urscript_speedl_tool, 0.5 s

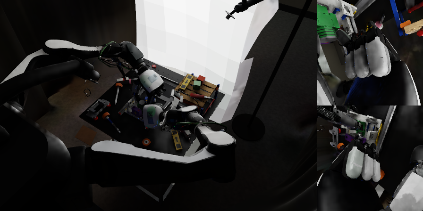R 13 846 634, 14 96 23, 97 -8 -24, 80, tips 33 123 72, 35 18 80, 23 74 6, 39 72 -7, 54 70 -19. L -74 834 716, -44 65 -62, 85 7 -53, 25, tips 36 -98 73, 36 -47 76, 19 -74 13, 34 -73 -1, 49 -73 -14. Camera 899, 0 77 64, 100 0 0

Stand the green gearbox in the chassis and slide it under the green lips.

speedl(in_tool([0.000, 0.000, 0.000, 0.00, 0.00, 0.00]), a=5) # right
rq_move(27) # right
set_thumb([0.000, 0.000, 0.000]) # right
set_index([0.000, 0.000, 0.000]) # right
set_middle([0.000, 0.000, 0.000]) # right
set_ring([0.000, 0.000, 0.000]) # right
set_little([0.000, 0.000, 0.000]) # right
speedl(in_tool([-0.017, 0.000, 0.021, 0.00, 0.00, 0.00]), a=5) # left
rq_move(255) # left
set_thumb([0.000, 0.000, 0.000]) # left
set_index([0.000, 0.000, 0.000]) # left
set_middle([0.000, 0.000, 0.000]) # left
set_ring([0.000, 0.000, 0.000]) # left
set_little([0.000, 0.000, 0.000]) # left
